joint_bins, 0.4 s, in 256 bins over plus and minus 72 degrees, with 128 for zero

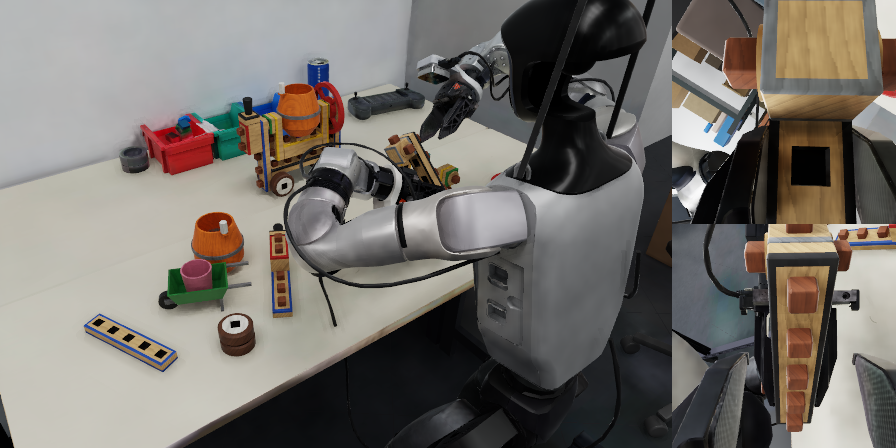R joints -81 -60 40 7 58 65 80, 264 -53 223, -24 86 -46, 86 -3 -50, 46. L joints -63 50 -45 -8 104 -51 44, 214 -29 134, -26 -86 -43, 86 -1 -51, 31. Camera -325 574 625, 67 -49 -57, -59 -81 0

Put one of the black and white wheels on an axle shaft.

133 133 123 122 134 132 114 140 128 128 128 128 128 128 128 0
